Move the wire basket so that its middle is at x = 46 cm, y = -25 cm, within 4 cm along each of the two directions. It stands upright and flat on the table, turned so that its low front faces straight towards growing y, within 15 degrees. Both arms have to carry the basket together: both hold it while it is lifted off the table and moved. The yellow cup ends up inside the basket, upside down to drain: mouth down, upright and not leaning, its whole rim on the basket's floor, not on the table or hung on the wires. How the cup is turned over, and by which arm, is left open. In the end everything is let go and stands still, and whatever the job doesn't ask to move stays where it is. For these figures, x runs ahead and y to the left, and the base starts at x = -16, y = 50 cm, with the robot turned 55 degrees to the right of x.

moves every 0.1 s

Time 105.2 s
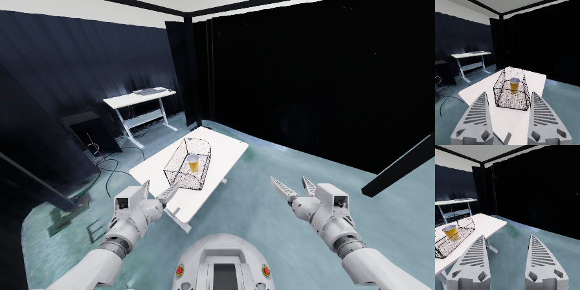C539 R571606332499533594600500501119e554561168 L444610329500536593600499500119e441558166 E500539

B504497502
B508495504
B512492505
B516490506
B518489507
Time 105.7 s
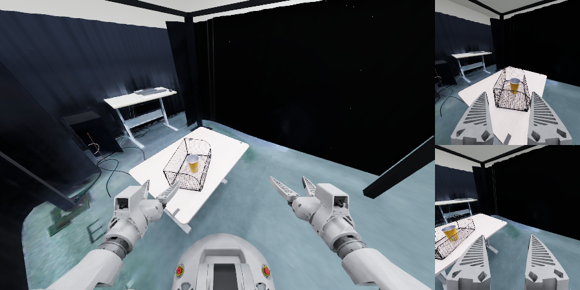C539 R573606327500533594600500500119e554562164 L446610326501536593600499499119e442559163 E500539

B519488507
B519488506
B519488506
B519487506
B519487507
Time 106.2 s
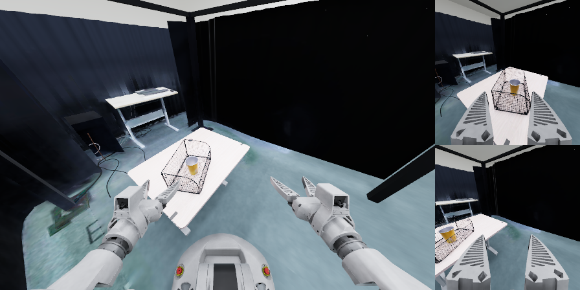C539 R572604332499533594600500501119e555559168 L445608329500536593600499500119e443557165 E500539

B519487507
B519488507
B519488507
B519488507
B519488506
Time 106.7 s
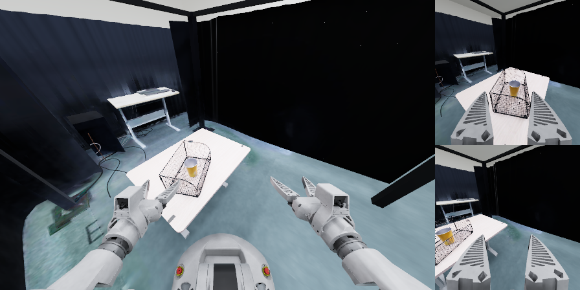C538 R569607328501533594600500498119e547562165 L442610328503536593600499497119e435559165 E500539

B519487506
B519487506
B519487507
B519488507
B519488507
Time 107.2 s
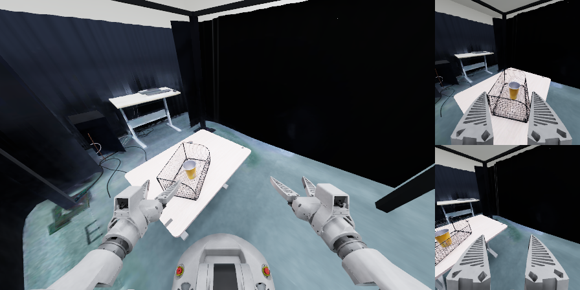C538 R571605332500533594600500500119e552560169 L444609330501536593600499499119e440557167 E500539

B519488507
B519488506
B519487506
B519487506
B519487507
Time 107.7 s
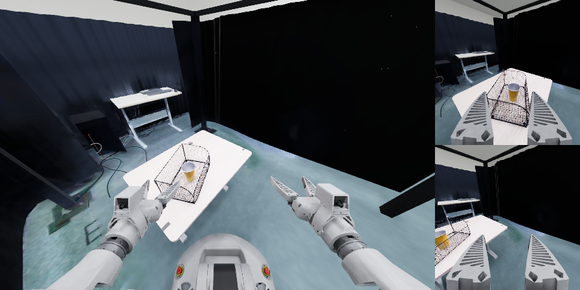C538 R569603328500533594600500500119e550558165 L442607327501536593600499499119e437555163 E500539

B519487507
B519488507
B519488507
B519488506
B519488506
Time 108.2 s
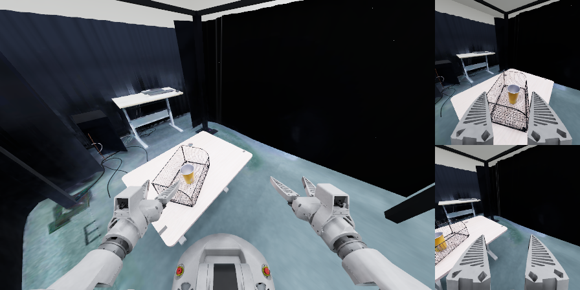C538 R572607333500533594600500500119e553563169 L445611331501536593600499499119e441560168 E500539

B519487507
B519487507
B519487507
B519487507
B519488506
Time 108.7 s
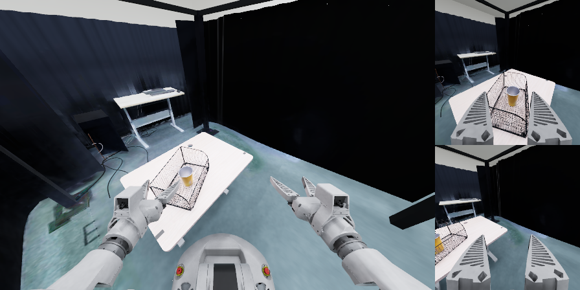C538 R572606330500533594600500500119e553561166 L445609328501536593600499499119e441558165 E500539

B519488506
B519488506
B518488506
B518487507
B518487507
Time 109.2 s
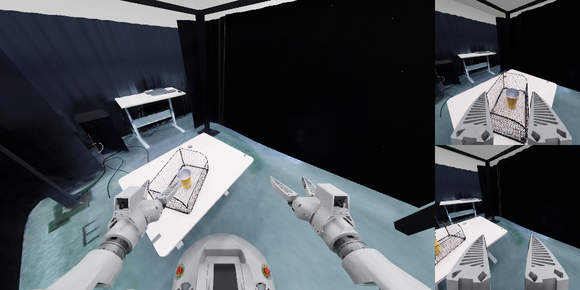C538 R573603334500533594600500500119e554558170 L446606332501536593600499499119e441555169 E500539

B519487507
B519487507
B519488507
B519488506
B519488506
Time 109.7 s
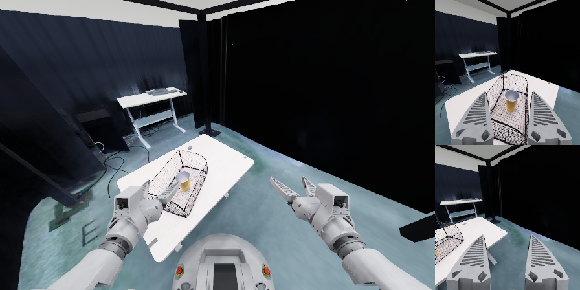C538 R570607325500533594600500500119e551562161 L444610323501536593600499499119e439559159 E500539

B519488506
B519487507
B519487507
B519487507
B519487507
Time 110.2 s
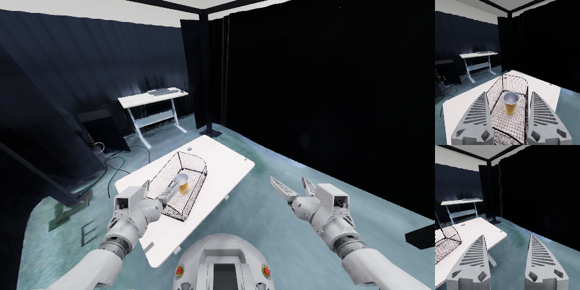C538 R570607329500533594600500500119e551562165 L443610327501536593600499499119e439559163 E500539

B519487507
B519488506
B518488506
B518488506
B518487506
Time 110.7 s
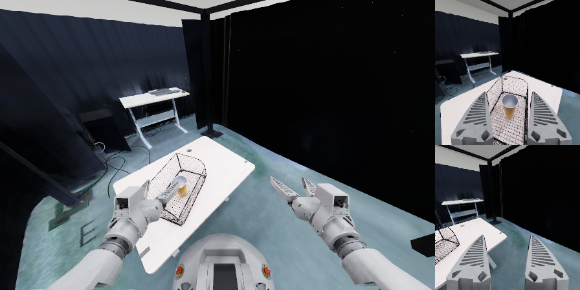C538 R572603327500533594600500500119e553558164 L445606326501536593600499499119e441555162 E500539

B518487507
B519487507
B519487507
B519487507
B519488506
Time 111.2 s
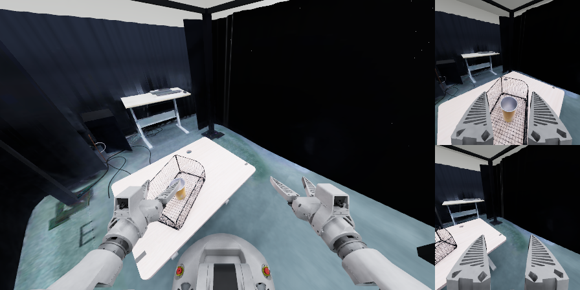C538 R571604329500533594600500500119e551559165 L444607328502536593600499499119e439556164 E500539

B519488506
B519488506
B519487507
B519487507
B518487507
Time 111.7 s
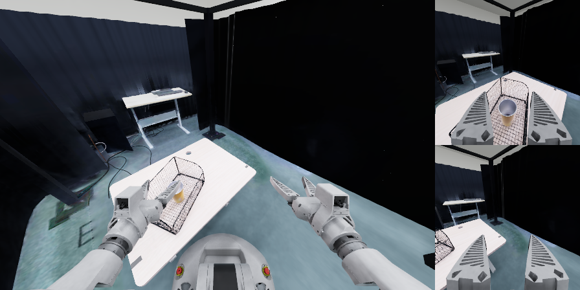C538 R571606325500533594600500500119e552561162 L444609324501536593600499499119e440558160 E500539

B518487507
B518487506
B519488506
B519488506
B519488507
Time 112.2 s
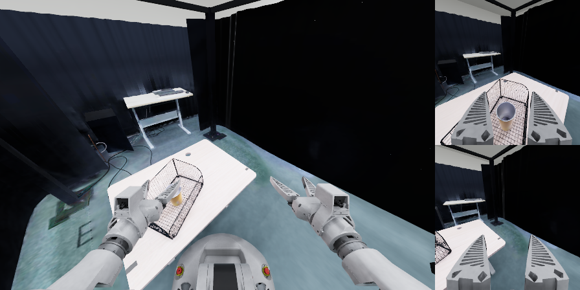C539 R572609327501533594600500499119e551564164 L445613327502536593600499498119e439561164 E500539

B519487507
B519487507
B518487507
B518487506
B518487506
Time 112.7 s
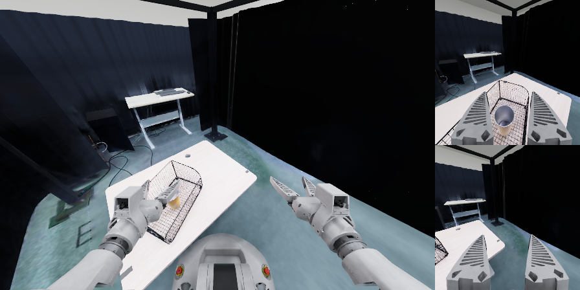C539 R570605327500533594600500499119e550560164 L443609327502536593600499498119e438557163 E500539

B519487507
B519488507
B519488507
B519488506
B519487506
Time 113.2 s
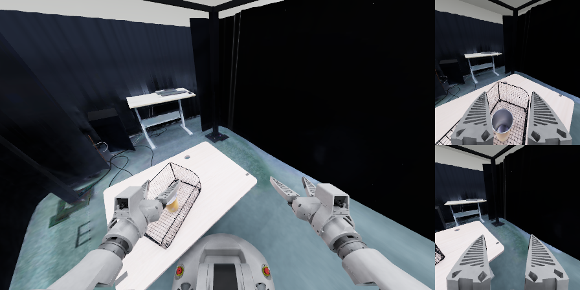C538 R571606329500533594600500500119e552561166 L444609328501536593600499499119e440558164 E500539

B518487506
B518487507
B518487507
B518487507
B519487507
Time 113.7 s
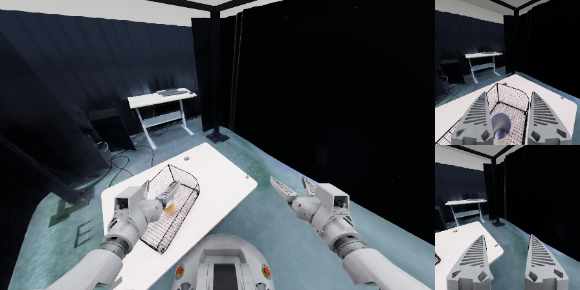C539 R572610324500533594600500500119e553565161 L446614323502536593600499499119e440563160 E500539

B519487506
B519487506
B519487506
B519488507
B514490505
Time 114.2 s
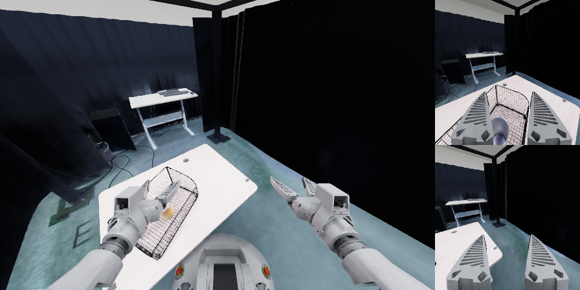C538 R570606334500533594600500500119e551561170 L443609333501536593600499499119e439558169 E500539

B510493503
B506495501
hold
hold
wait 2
R493502499499496499500 L499501503498504499500
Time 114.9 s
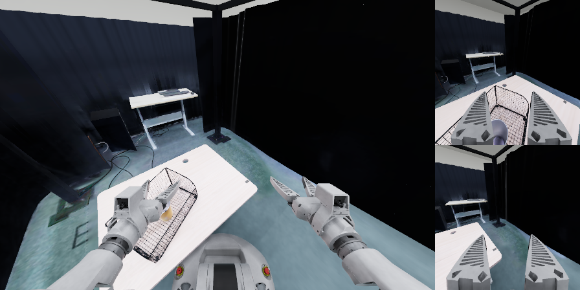C539 R567608330499533594600500501119e550563167 L440612329502537593600499498119e435562166 E500539

R486504497499492499500 L499502505496508499500
R477506495498488499500 L500501510494511499500
R471507494498485498500 L501500514493513498500
R466508493498483497500 L503499519493514498500
R463509493498483497500 L504498523494515499500
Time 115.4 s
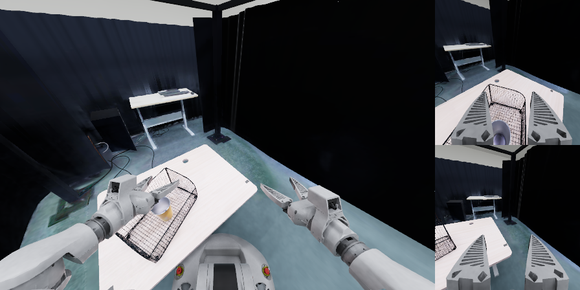C539 R554611327478536591597497524119e558564166 L440614333522547585597494478119e424573176 E500539

R474505496499488499500 L503498518496510500500e462525538
R475505495499489498500 L502497519496509501500e459518542
R468506494498486498500 L501500521494511501500
R473506495498488498500e526507506 L500499519496510501500
R473504496499488498500e526509508 L500497520496509502500
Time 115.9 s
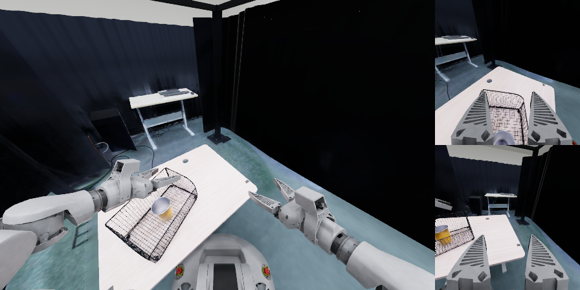C539 R540614324461539583589495545119e569567168 L441615342536554576592491462119e405582197 E500539

R467505494500485497500 L502499522494510502500
R472505495500488497500 L500497521496508503500e462487544
R473506496500488497500 L501497520496508503500e464479541
R466506494499486498500 L499499522495509503500
R471505495500488498500 L498499520496508503500
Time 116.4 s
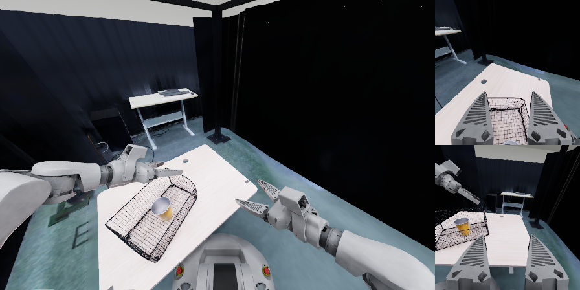C539 R525616321445541572577492563119e580573174 L442615351545562564586490449119e388576219 E500539

R471505495500487497500 L499498519496507503500
R467506494500485496500 L501499520495508503500e474463542
R472505496500488497500 L498497518496507504500e477460535
R472505496501488497500 L494497520497506505500
R467507494501485496500 L497497520495507505500
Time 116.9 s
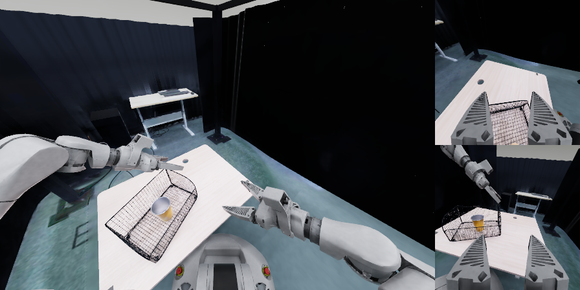C539 R509619317431544558560490579119e590581185 L443617359549570552579489440119e379561237 E500539

R474505496501487497500e523517533 L497494519497505504500e490461532
R475505498501488496489 L494491520498505504489e492458530
R468507494500485496489 L494498519496506506489
R476505497501488497500 L494493518498504505495
R476504499501488497494 L492486520499503505494
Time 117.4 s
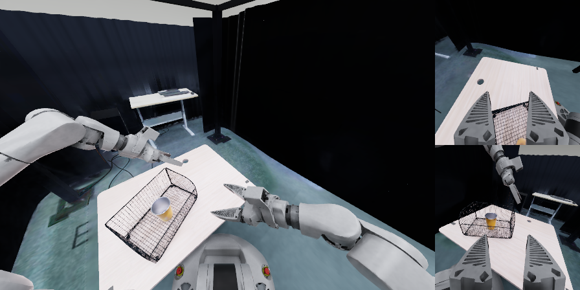C539 R495622314422547542540487590105e599589203 L442619365548578541574489434106e376545253 E500539

R469507494501485496494 L495493516496504505494
R480504500502489496500 L493486518499503504500
R481504502502488496494 L490481521501502505493
R472508496501484495494 L491493514497503506493e505498528
R483504503502490496500 L495490513498502504500
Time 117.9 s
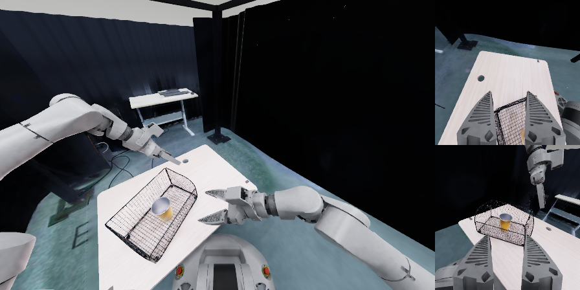C539 R481625309417552522517485597094e602596225 L439619370544584532571490430094e378539266 E500539

R485502507504490496494 L496488513499501504493
R474508496502485495493 L492497508496502506493
R473508501503483494490 L490496507495501507490
R474505506504483494494 L489491509496500508494
R475505506504483494491 L488493505495500508490
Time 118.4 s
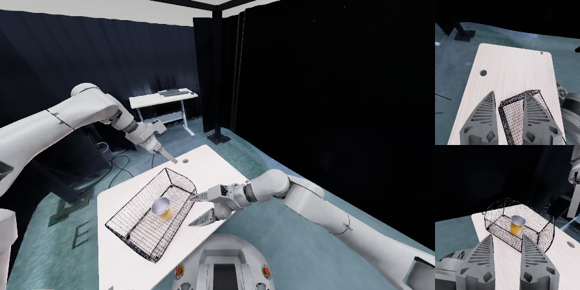C539 R468631304419558499487484598078e597600249 L435621370534592521570491429078e381536278 E500539

R475504505504483495494 L488493503495499508493
R476504504504482495490 L487494501495498508490
R477504503504482495493 L486493501495497508494
R478504503504483494491 L483487505497496508490
R479505502503483494494e476482556 L483483507498496509493
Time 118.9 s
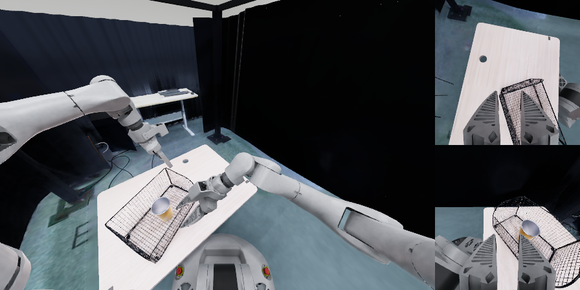C539 R457636300430567476455484588061e584598274 L428626365520598508573491433061e386521288 E500539

R481504502503482494494e477476556 L485487504496495509493
R484503507504483494500 L486486505497495509500
R484503502503482494500 L487489503496494509500
R484505499502482494500e465474541 L488493499495494509500
R485505500503483494500e465470539 L489495500494493509500
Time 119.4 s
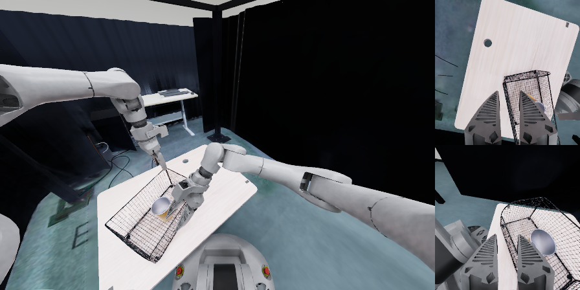C539 R450642298449575458428490569057e569588295 L421626361504600496581494442056e398505298 E500539

R488502504503485494500 L491497499494493508500
R491500502502489496500 L493497501497496506500
R493501499501490496500 L495499501497496505500
R495503497501490496500e479476518 L495502497495495505500e529492516
R494502498501491497500e481474518 L496501499496495505500e530493516
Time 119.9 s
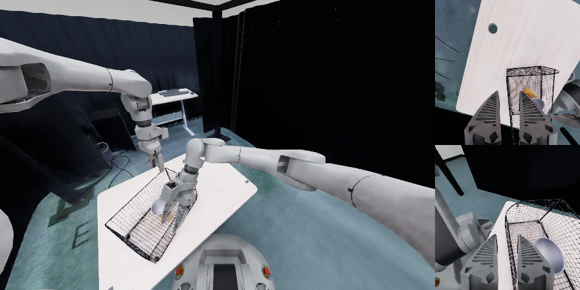C539 R447644296463578450416495554057e556580303 L418628358496599487586497450056e411500306 E500539

R494499506502493497500 L500498503497496504500
R496499503501496498500 L499498503499498503500
R497500498501495498500e488484508 L499502498497497503500
R498503497500493497500e482480509 L498503496495495503500e527502512
R495500503502492497500 L499503497495495504500
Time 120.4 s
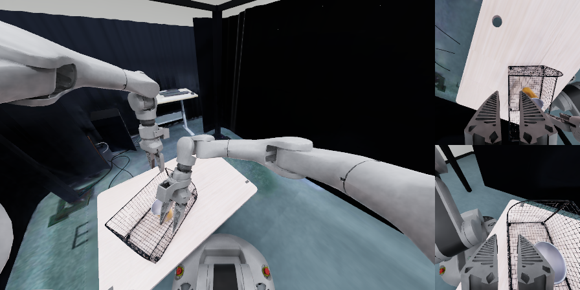C539 R446645296474581447410499544057e547571308 L417628358491598481590500457056e422500311 E500539

R496499502501495498500 L501501502498498502500
R498499500
L498500498
L498500499
L498500499
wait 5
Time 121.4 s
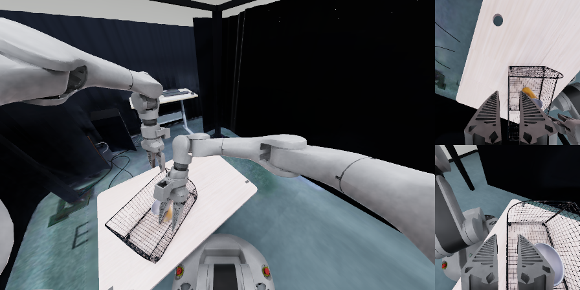C539 R445645296476581447409500541057e543570308 L417629359491597480591500458056e425501313 E500539

R498507493 L498509496
R496514487 L497518492
R493521484 L500526492
R493522486e498498501 L502526495e504507504
R495516491e500491505 L503518498e510502504
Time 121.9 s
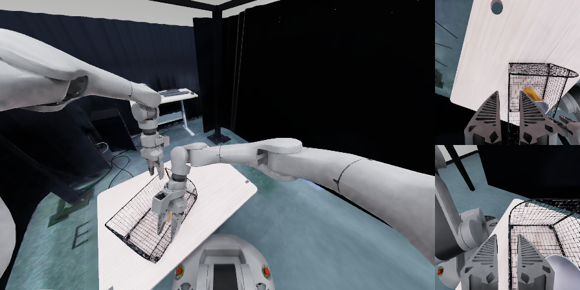C539 R444653289477581446409501541057e543571306 L415638354490597478591500459056e424504314 E500539

R494508498 L503512504
R494509496 L506512503
R496508495 L503511500
R497508496e499495503 L502509499e510500503
R497509497e499493504 L502509499e512499503
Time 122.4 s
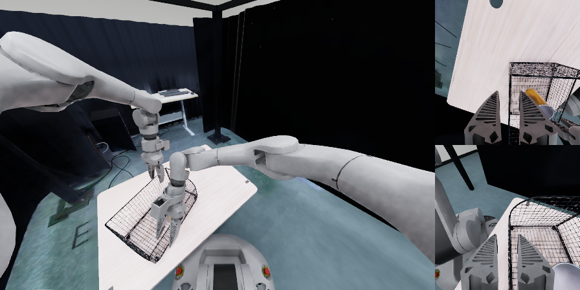C539 R442658287477581446409501541057e541570307 L414644353490597478591501459056e427506315 E500539

R496502501 L506502506
R497500501502500501460 L506500505501500500460
R498500501501500500460 L504499503501500500460
R500501503501501500464 L502500502501500500463
R500501502500501500488 L503500501500499499488
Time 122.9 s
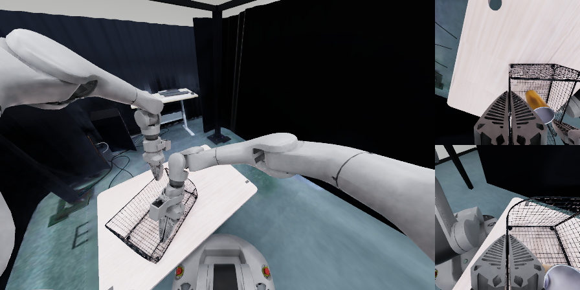C539 R441658287476582447409500541005e541568308 L415644354489597479591501458004e429505315 E500539

L502499503
L501499503
hold
R500498500 L500497501
R500495500 L500495501
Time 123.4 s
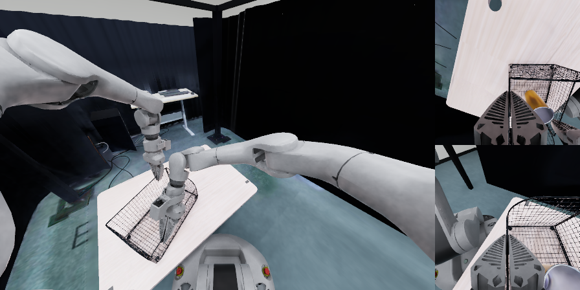C539 R442658287476582447409500541005e541568308 L415644354490597479591501459004e429505316 E500539

R499491500 L500491502
R498488500e501487508 L500488502e506489498
R498491500e501488506 L500491501e506491498
R499496502 L501495504
R499498500 L501499502
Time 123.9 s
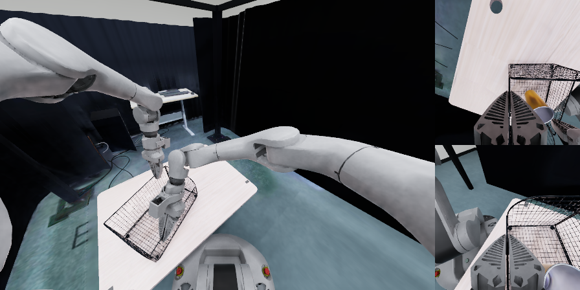C539 R442655287476582448409500541005e542564310 L415641354490597479591501459004e430502315 E500539

R498499499
R498499499
R499499499
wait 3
R499496501500502500496 L506496505501503500496
R499492502500504500496 L511493508501505500496
R499490506500509500496 L521490515501509500496
R499489509500512500496 L528489519500512500496
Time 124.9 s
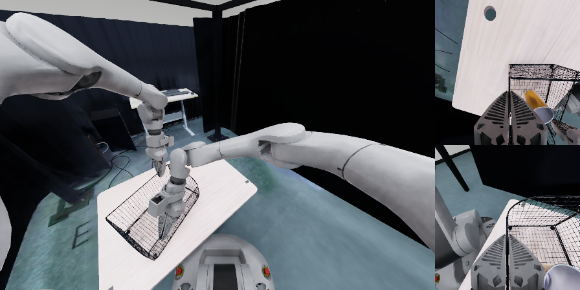C539 R441652288472582450413500549004e546563312 L420638357488597480587501451004e434501315 E500539

R499491512500513500496 L532491521500514500497
R500493512500514500496 L533495519500514500496
R500495511500513500496e517494505 L531497517501513500496
R500496512500513500496 L531498517501513500496
R499498515500513500496 L533499518500514500496e534505501
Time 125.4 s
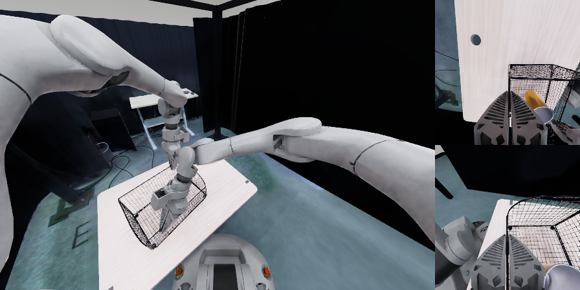C539 R440650294460582458426499568004e555560315 L436635366484597484574501432004e447502317 E500539

R499498514500512499496 L530499516500513500496e532507500
R498499515500513499496 L531500515500514500496
R497499516500514500496 L533501515500515500496
R499500514500512500496 L529502513500513500496
R499500515500512500496 L530501512500513500496
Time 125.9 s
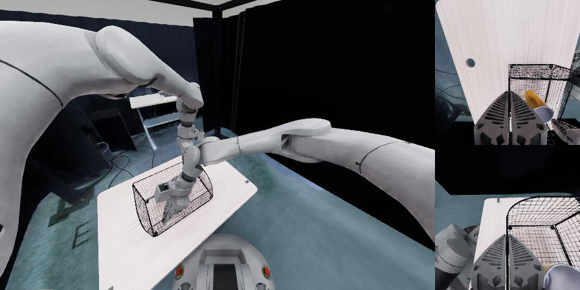C539 R439649302453582468443500582004e560562314 L450635373481597487556500417004e461505316 E500539

R497500519500514500496 L533501513501514501496
R498500516500512500496e507512495 L529501511501512500496
R499500517499513500496e506514494 L530501509500513500496
R498501522499515500496 L534501510500516500496
R499502517500512500496 L528502508500513500496
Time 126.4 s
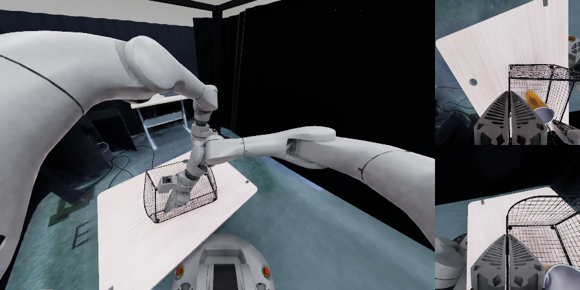C539 R437649312446582480465499593005e563566312 L465635378478597493535501406004e471509314 E500539

R500502519500512500496 L528502507500513500496
R498500524499515500496 L533501508500515500496e512510498
R499500519499511500496 L526501506500512500496e507508499
R500502519499512500496 L526503504499512500496
R499500528500516500496 L533501507499516500496
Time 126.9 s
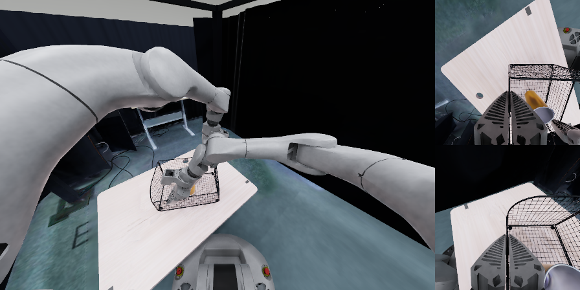C539 R436649324443582493487499599004e563570310 L479635382477597498513501401004e477512313 E500539

R501502520500511500496 L525502505500511500496
R501502520499511500496 L523502503500511500496e504504499
R499500529499516500496 L528501505500516500496e505504498
R500502520499511500496e492513492 L522502502499511499496
R501502520500510500496 L520502501500511500496
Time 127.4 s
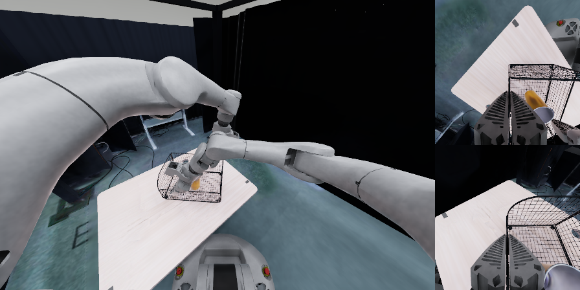C539 R436649337442582505509500600005e560576307 L490635384477597503491501400004e481515311 E500539

R501501529500514500496 L525501503500514500497
R501502524500512500496 L521501502500512500496
R502502523499511500496 L520501501500512500496
R502501529499514500496 L522501501500514500497e501502500
R502501525500512500496 L519500501500512500496e499502501
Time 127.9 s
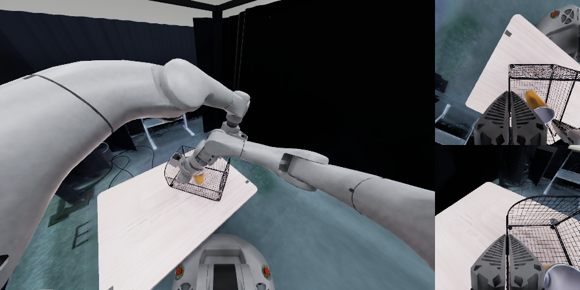C539 R438649353445582519532499595004e555579304 L501634386478597509468502405004e484515309 E500539

R502503521499511500496e492500499 L516503499499511500496
R503501529499513500496e490498500 L519502500499513500496
R503498530500511500496 L518500502500512499496
R502498528500511501496 L516500500500512500497
R505500533500514501496 L517500501500514500497
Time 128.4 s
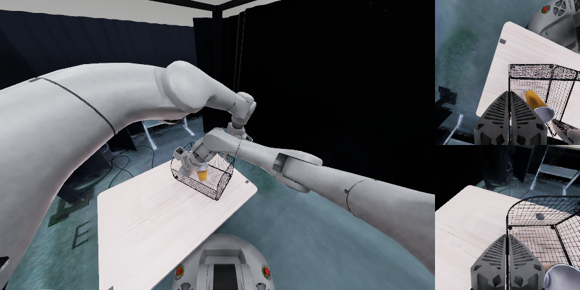C539 R440649367450582529551500586005e550580303 L509635386480597513449501414004e485516309 E500539

R505500530500513500496 L516500501500512500497e496500502
R505502529500512500496 L514501501500512500496e494500504
R504503529499512501496e486495500 L512505499499512499496
R504502529500512501496e487494501 L512505499499512499496
R504500528500511501496 L511504501500511500497
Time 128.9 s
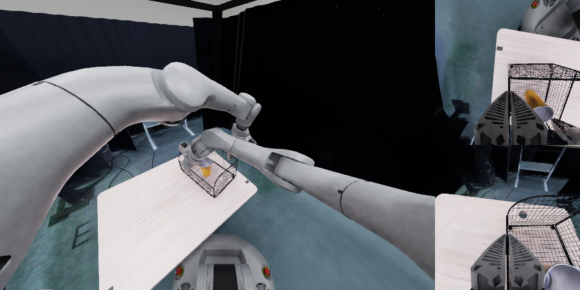C539 R444651381458582539567500574005e544579302 L515636386483597516433501426004e484516310 E500539

R504501523500509501496 L509504501500509500497
R502501519500507501496 L507505501500507500496
R501500516500506500496 L506504501500506500497
R500499512501504500496 L505503501501504500497e495501503
R499499510501503501496 L504504501501503499497e494501504
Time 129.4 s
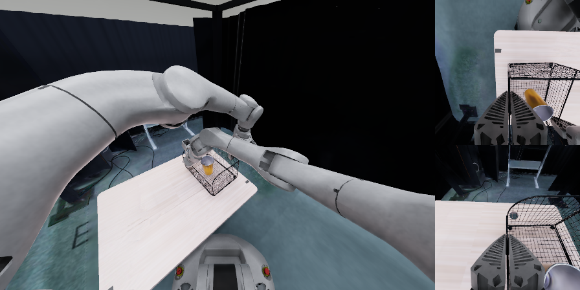C539 R447653390463582544576499565005e539576302 L518637387485597519424501435004e483517310 E500539

R498501507 L503506499499502499497
R498501506500502501496 L503505500
R498500506 L503505499500502500497
R498500506501502501496 L502505499e496501503
R498500506 L503504500500502499497
